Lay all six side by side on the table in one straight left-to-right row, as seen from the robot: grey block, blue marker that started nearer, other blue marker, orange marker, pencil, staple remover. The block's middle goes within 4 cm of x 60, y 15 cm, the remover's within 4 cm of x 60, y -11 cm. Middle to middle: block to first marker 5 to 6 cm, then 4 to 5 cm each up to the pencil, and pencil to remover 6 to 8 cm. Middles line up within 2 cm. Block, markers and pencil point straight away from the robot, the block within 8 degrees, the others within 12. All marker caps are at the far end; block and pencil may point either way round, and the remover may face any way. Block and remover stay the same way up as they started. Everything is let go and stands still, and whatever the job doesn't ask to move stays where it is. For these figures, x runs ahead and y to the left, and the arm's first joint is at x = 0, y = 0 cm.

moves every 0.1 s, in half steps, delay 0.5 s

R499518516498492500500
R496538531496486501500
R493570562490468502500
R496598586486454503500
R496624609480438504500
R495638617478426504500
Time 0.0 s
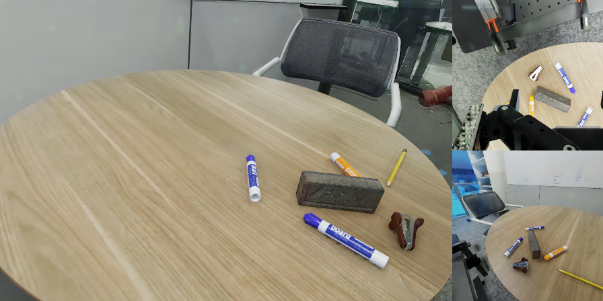C531 R561497298523597512407525472088e629391214

R490642622479418506500
R484642625479412508500
R481640626481408510492
R481640628483408509492
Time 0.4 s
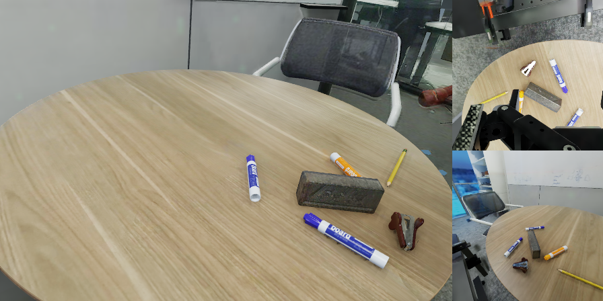C531 R559505305519598511413522457088e625390222

R480640624486412511488
R480642622488416510495
R479634608492430510492
R481628595494442509500
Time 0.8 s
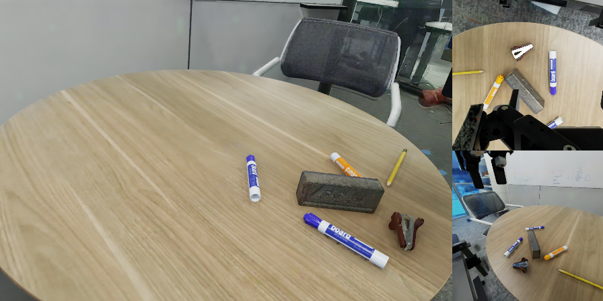C531 R559525321511599507437512424088e617393243

R481610571497460507495
R481594552499476504500
R483558532500486502500
R488530521502492502500
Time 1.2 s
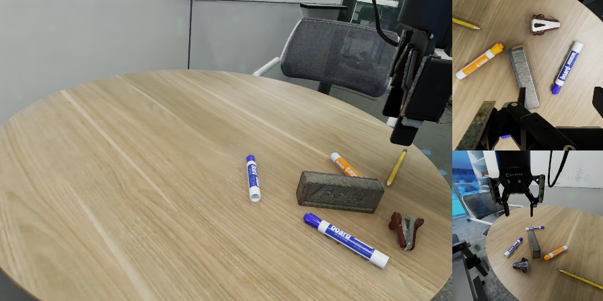C531 R557544337504600502474503403075e611402265

R493510516502494502500
R496498511504496501500
R499498508
R501498504
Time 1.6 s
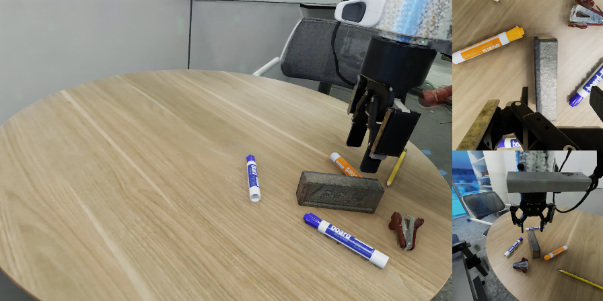C531 R556561346501600499492499400070e608414280

hold
hold
hold
hold
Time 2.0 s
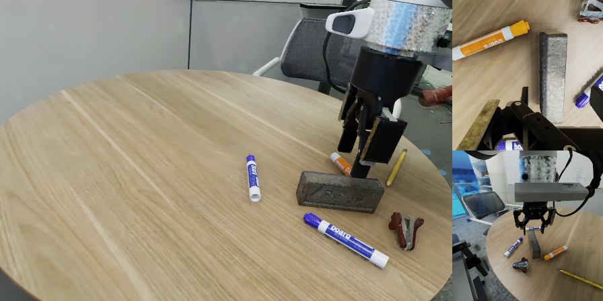C531 R555563348500600499494499400070e607417283

R504502497
R504502497
R498516500500498500500
R492532501
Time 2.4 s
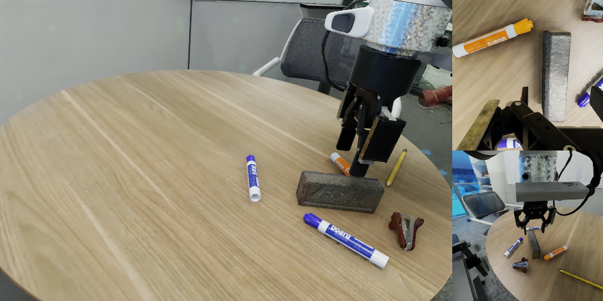C531 R554563349500600501495501400070e607417283

R489548504
R487562506498498500500
R490562510
R490556512
R494542511
R497528507
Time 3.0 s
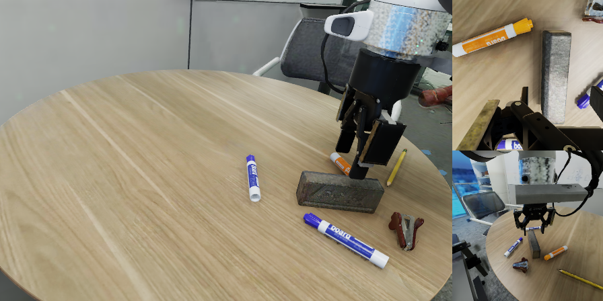C531 R554565348500600501496501400070e607418284

R497516507
R496508509
R496504509
R496502509
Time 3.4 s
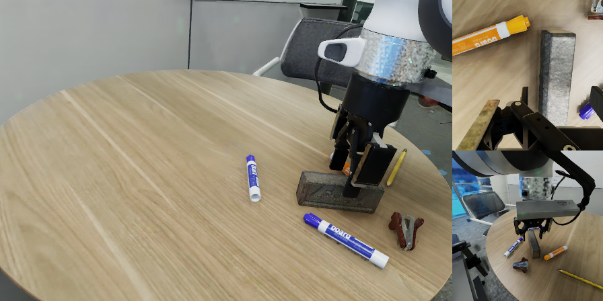C531 R554573347499600499497499400070e606422287

R496502509503502495460
R496504509503502495460
R495504507502502498460
R495504505500502498460
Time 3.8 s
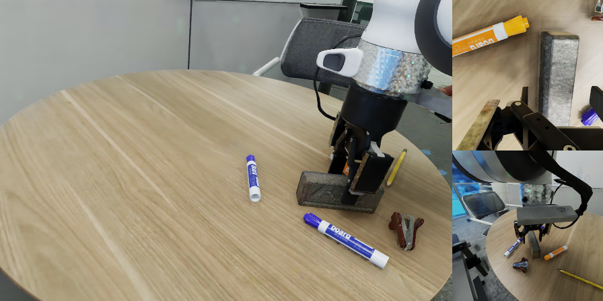C531 R554575347499600499497499400070e605424289

R498504502500502500460
R502502502500502498462
R504502499500502498471
R504502499500500498471
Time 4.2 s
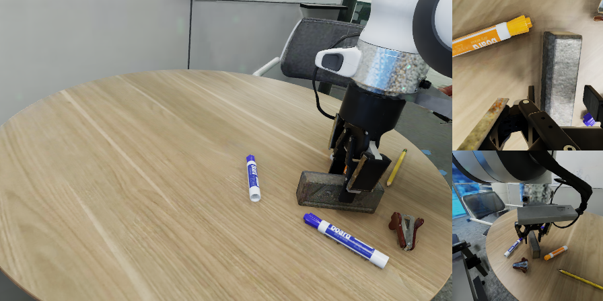C531 R554575348500600500498500400052e605424288

R504502497498500500471
hold
hold
hold
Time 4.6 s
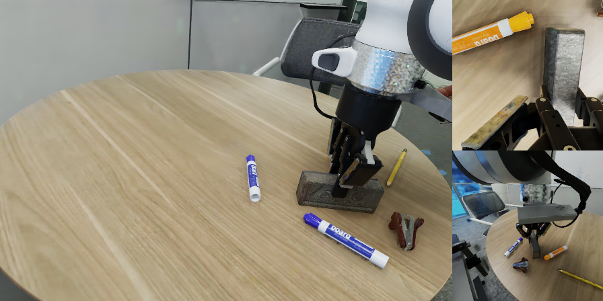C531 R553575348500600501497501400029e604425288

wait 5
R499500496
R499500496
R497500494
R497500496
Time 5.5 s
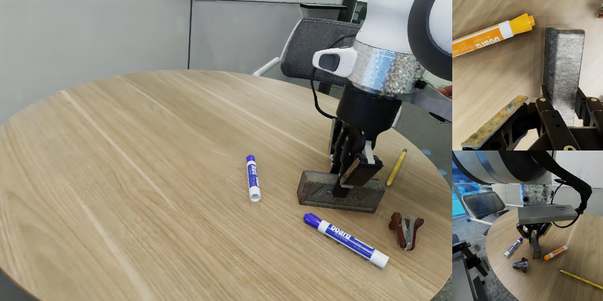C531 R554576349500600501496501400029e604425288

R497500496
R497500496
R497478496
R497456496
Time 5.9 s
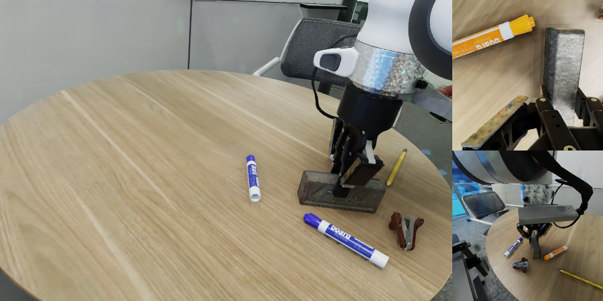C531 R554576349500600501496501400029e604425289

R485422495500508500490
R473390497502516500490
R431390488504550499490
R394406479504578499490
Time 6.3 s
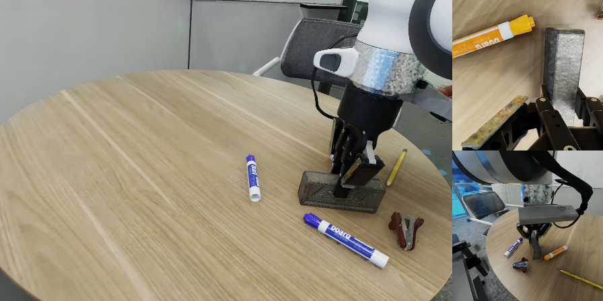C531 R554576348500600500497500400029e604424289

R370436469504600499490
R360462467504610497490
R363488474504610497490
R367506484504608497490
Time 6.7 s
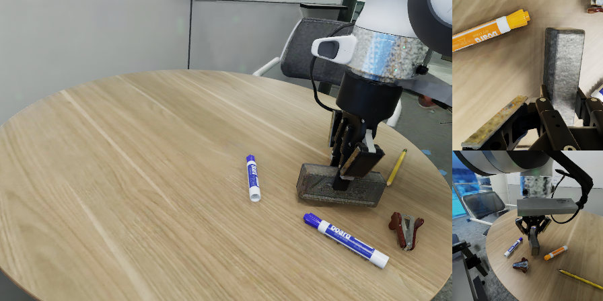C531 R551570348500600499493499400029e604422287

R396536499504584499490
R422560508504562499490
R457570518504538499490
R478568524504524499490
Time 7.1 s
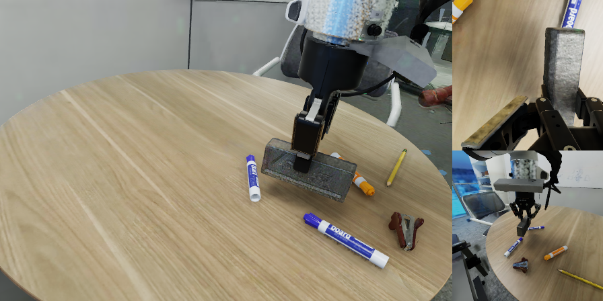C531 R533561341500600498449499414029e597420280

R487542529506516501490
R485516529507510503490
R482496526509508504490
R482486522509506504490
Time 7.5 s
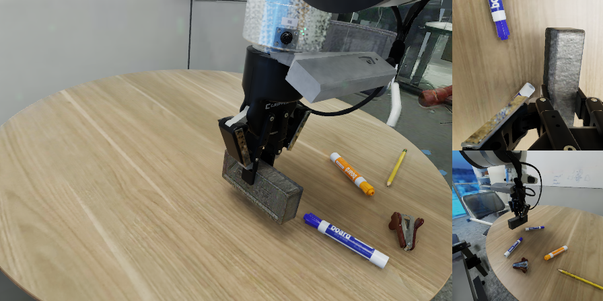C531 R518566336501600498421500439029e586425278

R485496519509506504490
R487504517507506505490
R488506512507506503490
R490504512505506503490
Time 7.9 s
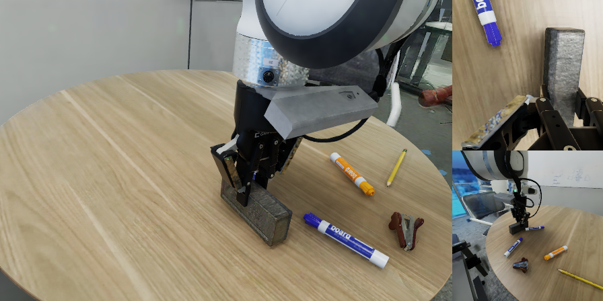C531 R517575337503600496417500444029e583432281

R490500512507504503490
R490500512505504503490
R492500512505504503490
R492500512505504503490
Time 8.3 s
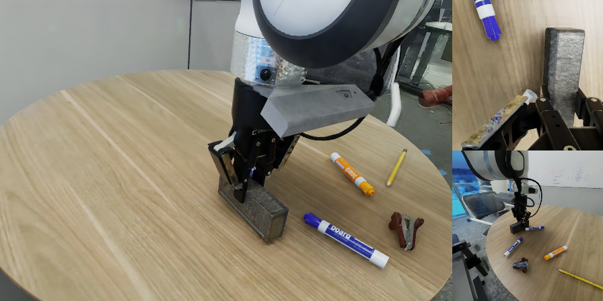C531 R517575338502600497417500444029e582432281

R494500509505504503490
R495500505
hold
hold
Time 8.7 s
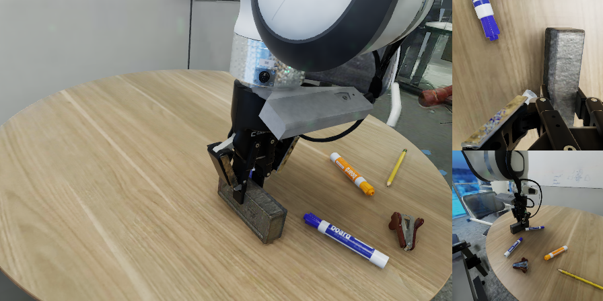C531 R516575338502600498417500445029e582433281

hold
hold
hold
R502498500500500500523
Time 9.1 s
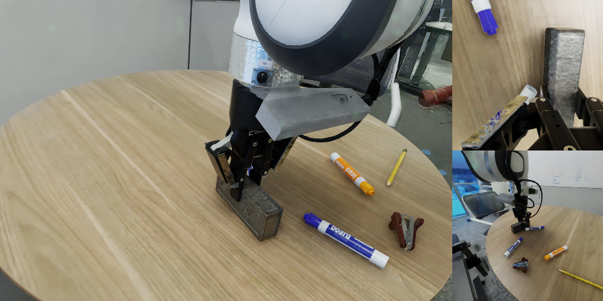C531 R515575340501600500416500446029e581433280

R502498500500500500523
R502496498500500500523
R502492498500498500515
R502472498500498500506
R502450498
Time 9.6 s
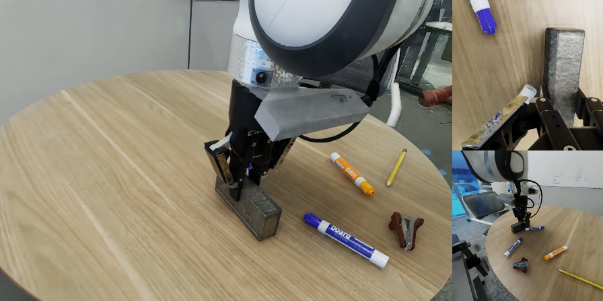C531 R515575340501600500416500446029e581433280

R507428517500510498500
R516412534498522498500
R530428566495550497500
R542450594495572497500
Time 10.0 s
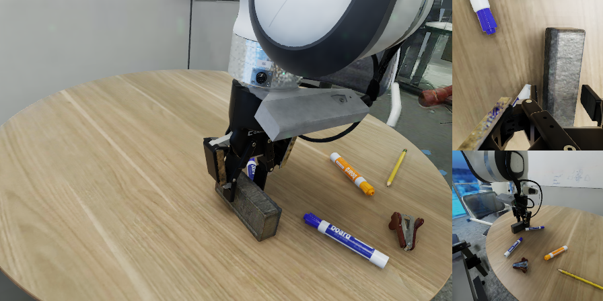C531 R515575340501600500416500446052e581433280

R540490596495576497500
R534524587495570497500
R519554558493550497500
R508570533493532497500
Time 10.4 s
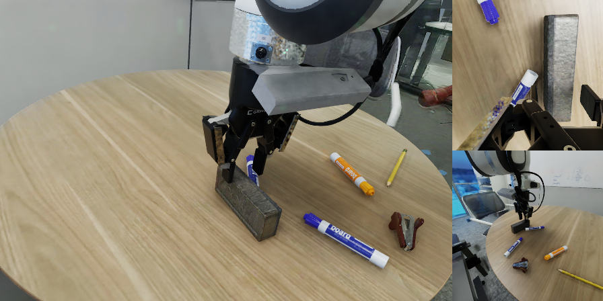C531 R514568344499600502412500453052e583431279

R500556512493518497500
R497534505493510497500
R494514503495504497500
R496502503
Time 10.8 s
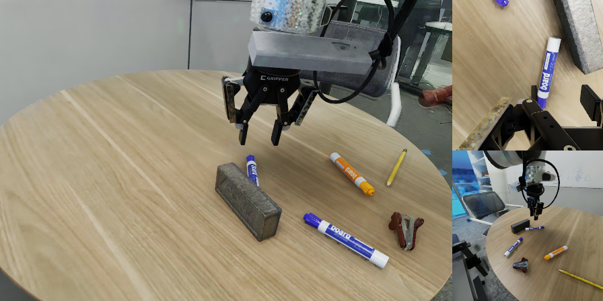C531 R520564359499600502401499487052e584432281

hold
R501500496
R503502495
R501504496
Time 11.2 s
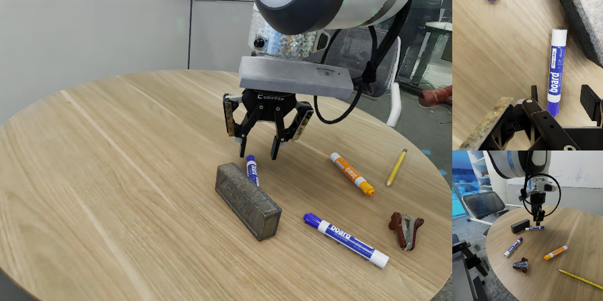C531 R521572361500600501400500498052e582438284

R502504498
hold
hold
hold
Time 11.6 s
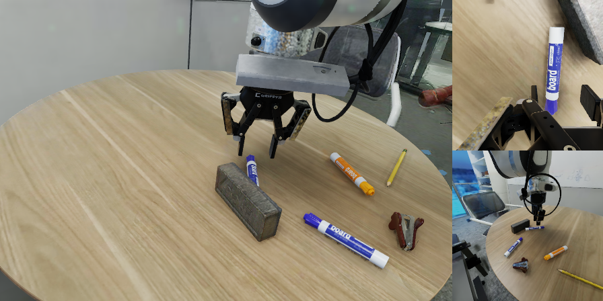C531 R521571362500600500400500498052e582439284

hold
hold
R498510502
R497524505500502500500
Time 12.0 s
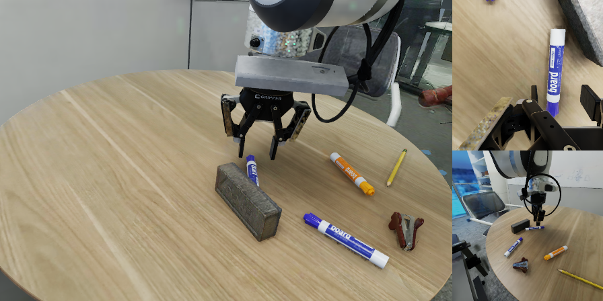C531 R521572362501600499400501498052e582440284

R495538507
R495550507
R495550507
R495544507
R497532507
R499520504
R497510505
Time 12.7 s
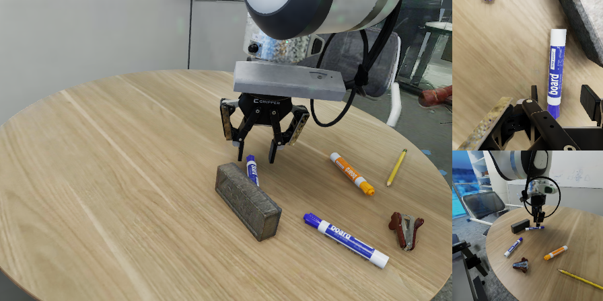C531 R521575362502600499400502499052e581442285

R495504507505502505500
R495502507505502505500
R495502507505500505500
R495502507505500505500
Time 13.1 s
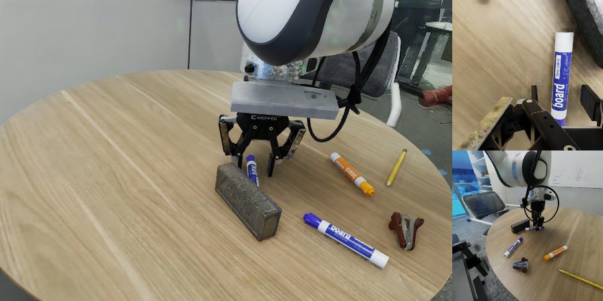C531 R521581361503600498400503499052e580446286

R495502507505500505500
R498502502503500504460
R502504500500500502460
R502502498500500502460
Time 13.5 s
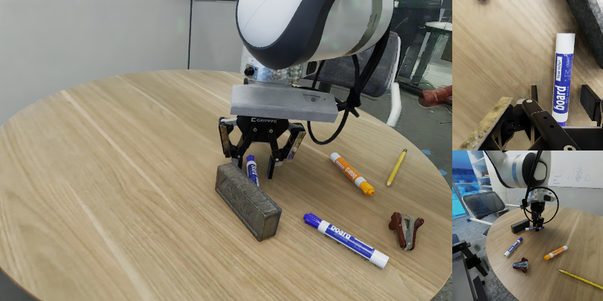C531 R521581361503600498400503499052e580447286

R502500498500500500461
R501498496500500500470
R499498496500498500480
R500498498500498500483
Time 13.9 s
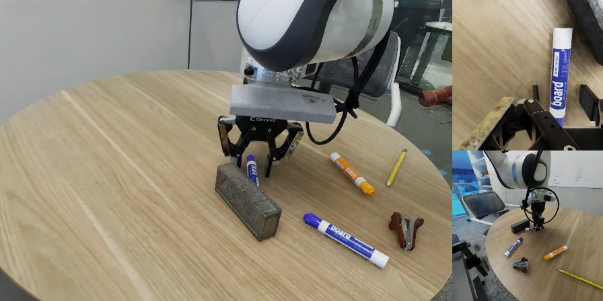C531 R521582362501600499400501500044e580447286

R502498498500500500483
R502498498500500500483
R502498498
R502498498
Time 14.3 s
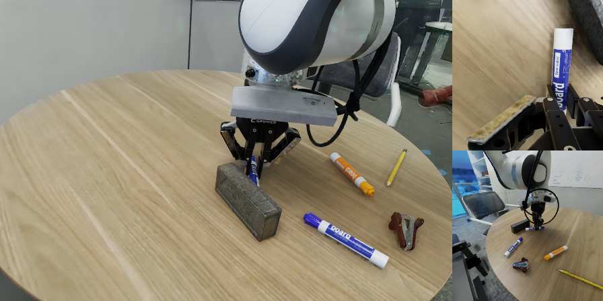C531 R521582362501600500400501500017e580447287

R502498498
R502498498
R502498498
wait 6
R500476502
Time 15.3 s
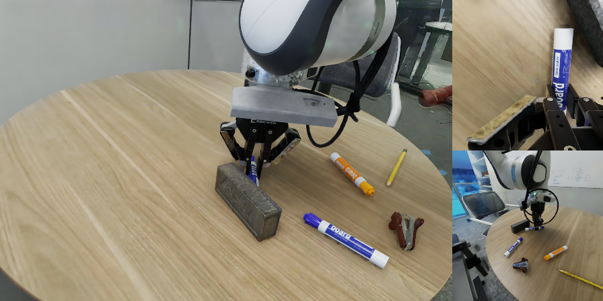C531 R521582362500600500400500500017e580446286

R500454502
R502416502
R504388497
R538390477497474496490
R573404456495448495490
R599460443495420495490
R610510437497406494490
R583556454500422498490
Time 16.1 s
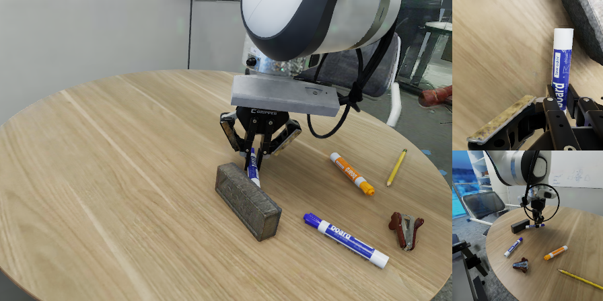C531 R520576363499600501400499500017e582443286

R551582470500442500490
R522582488502466500490
R500574502502480502490
R490552514502488502490
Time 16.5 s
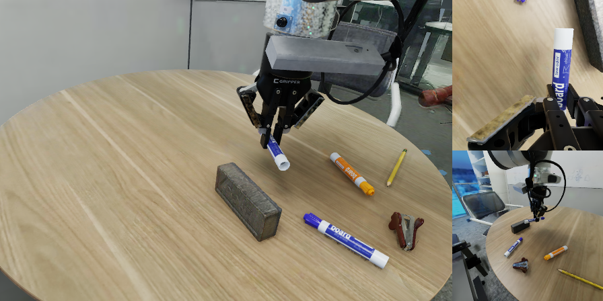C531 R527565359500600500403500475017e587431283

R490534520504492501490
R491518526504496501490
R489510528
R491516528
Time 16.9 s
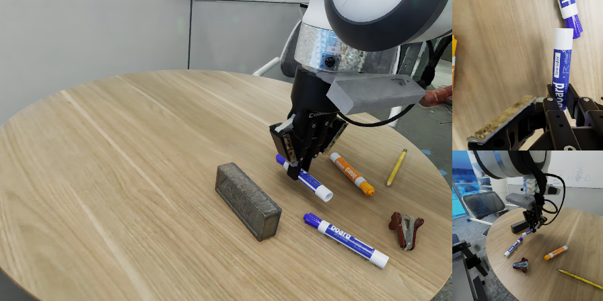C531 R537574352501600498414500450017e592429285

R491524526
R492526524
R494524521
R495518519
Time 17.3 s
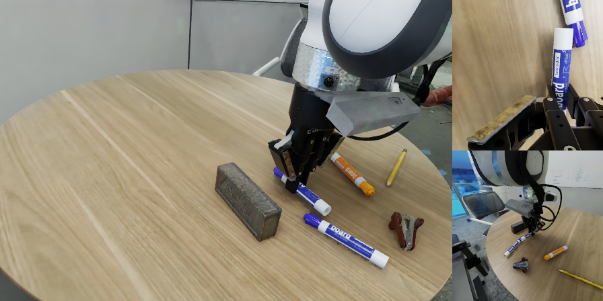C531 R537578350501600498415500447017e591432287

R495512519
R495510519
R497508517
R500508512
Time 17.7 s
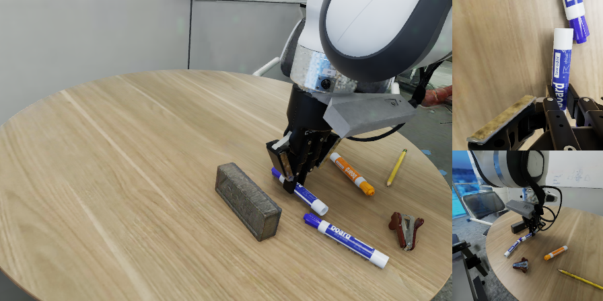C531 R537579351501600499415500447017e591433287

R501506508
R503502504
hold
hold
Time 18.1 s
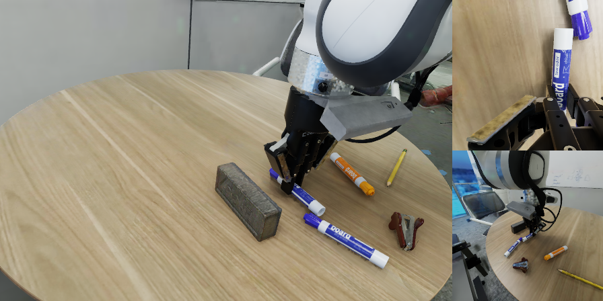C531 R536580352500600499415500447017e590434288

hold
hold
hold
hold
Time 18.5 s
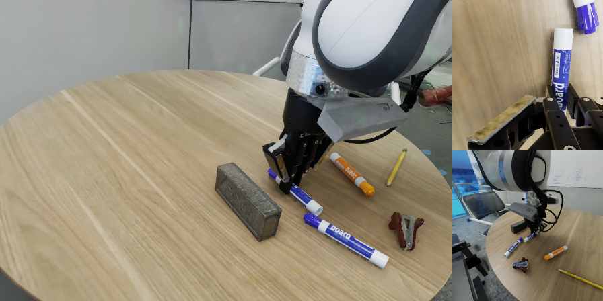C531 R536582354500600500416500446017e590436288

hold
hold
hold
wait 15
R498502500500500500514
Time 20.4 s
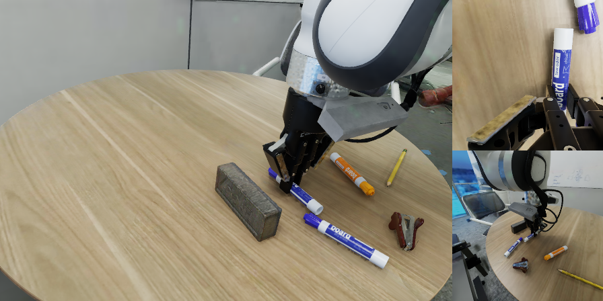C531 R536581354501600500416501446017e590435288

R498502500500500500513
R498498500500500500513
R498496500500500500506
R498472500
R500450500
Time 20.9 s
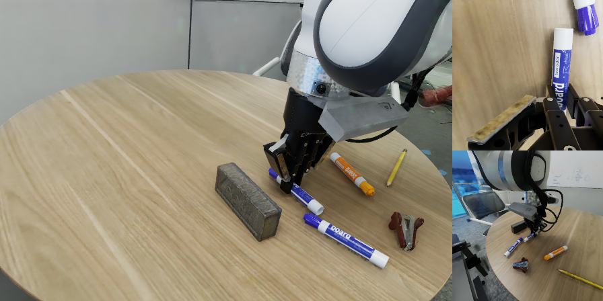C531 R536581354501600500416501446017e590435288

R514428475498492498500
R529416448498486498500
R552432405495472497508
R568452374495460497508
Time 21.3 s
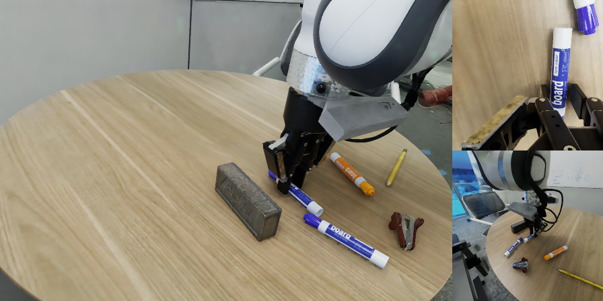C531 R536581354501600500416501446030e590434288

R573476367496456499514
R570492373498458500507
R557508400498470502510
R543516425498478502500
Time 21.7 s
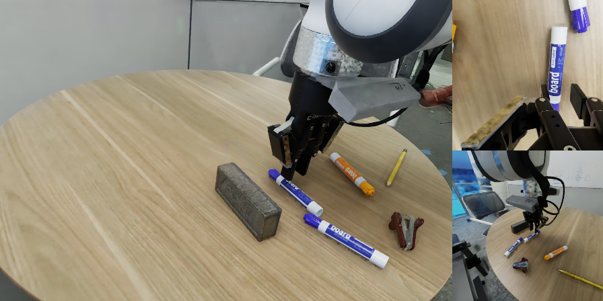C531 R537573352500600502418501443031e592428285

R523512457499486504500
R507504482501492504500
R496496499501494504500
R491492506
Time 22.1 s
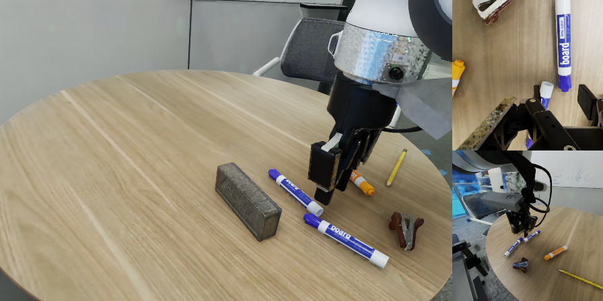C531 R547570335502600500430502429046e597418278

R491490508
R491492508
R493494505
R495498505
